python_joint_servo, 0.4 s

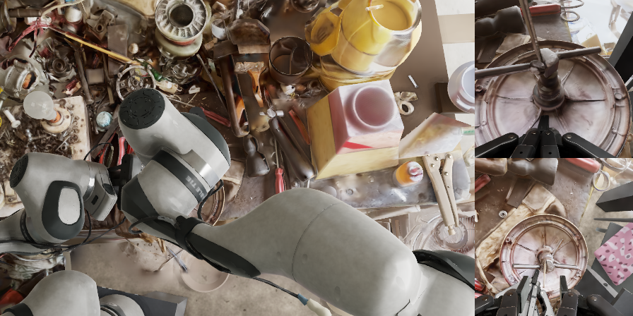R joints 34 26 24 -102 -8 118 116, 339 215 189, -11 -7 -99, -81 -57 13, 40. L joints -77 -48 122 -164 23 164 102, 317 270 29, 10 -66 -74, -99 -15 0, 0. Camera 187 60 1212, 21 4 -98, 20 -98 0
right.servo_j([0.601, 0.450, 0.427, -1.772, -0.140, 2.066, 2.019])
right.gripper.move(0.040)
left.servo_j([-1.342, -0.831, 2.126, -2.867, 0.393, 2.859, 1.788])
left.gripper.move(0.000)

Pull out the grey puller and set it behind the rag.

right.servo_j([0.617, 0.498, 0.415, -1.806, -0.165, 2.165, 2.039])
left.servo_j([-1.360, -0.832, 2.151, -2.859, 0.398, 2.864, 1.792])
